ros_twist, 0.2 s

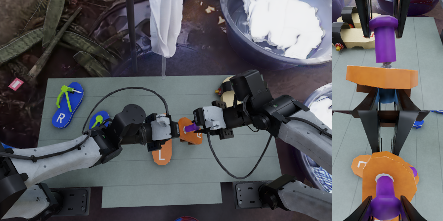R 201 -107 281, -4 74 -67, 98 14 10, 27. L 196 -47 243, 12 -88 -46, -99 -10 -6, 17. Camera 55 3 883, 31 -3 -95, -3 -100 2

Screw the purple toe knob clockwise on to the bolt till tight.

right_twist: {linear: {x: -0.001, y: 0.007, z: -0.006}, angular: {x: -0.05, y: 1.06, z: -0.96}}
right_gripper: {position: 0.000}
left_twist: {linear: {x: 0.001, y: 0.002, z: 0.000}, angular: {x: -0.01, y: 0.00, z: 0.01}}
left_gripper: {position: 0.000}
